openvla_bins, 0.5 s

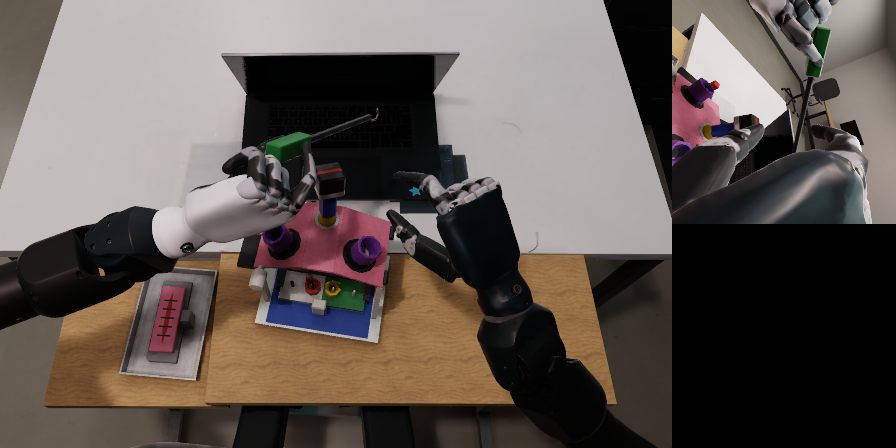R 67 -27 609, -79 -41 45, 10 -81 -57, 40, tips 10 89 164, 11 149 178, -5 101 117, -19 108 113, -38 117 110. L -46 -84 599, 43 -85 31, 87 30 -40, 19, tips 11 105 158, 11 151 161, 26 112 111, 34 109 111, 57 108 108. Camera 880, 0 -47 -88

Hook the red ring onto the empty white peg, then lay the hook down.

104 126 119 137 134 120 154 128 128 128 128 128 128 128 128 128 128 128 128 128 128 128 145 148 128 157 142 129 0 128 128 128 128 128 128 128 128 128 128 128 128 128 128 128
